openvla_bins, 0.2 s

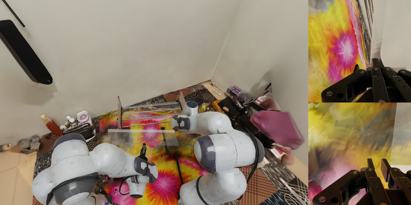R 222 232 1138, -2 65 76, -100 1 -3, 19. L -72 312 1043, 6 -53 84, 20 -82 -53, 2. Camera 1131, 1 -66 -75

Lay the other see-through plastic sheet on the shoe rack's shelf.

148 117 123 131 128 128 118 144 117 119 134 127 132 1
